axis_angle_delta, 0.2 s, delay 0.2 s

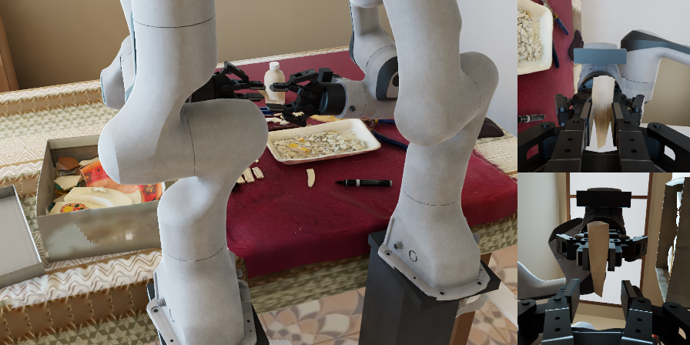R 339 -42 219, 0 98 19, 1 19 -98, 37. L 366 -3 229, 0 -99 -17, -1 -17 99, 16. Camera -778 377 807, 79 -27 -55, -32 -95 0

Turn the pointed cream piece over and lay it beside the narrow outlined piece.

right position: -0.3 0.6 0.2; rotation: -0.79 0.51 -0.35 1.2; gripper: 0.0
left position: 0.0 0.0 0.0; rotation: 0.94 0.33 0.10 0.2; gripper: 0.0
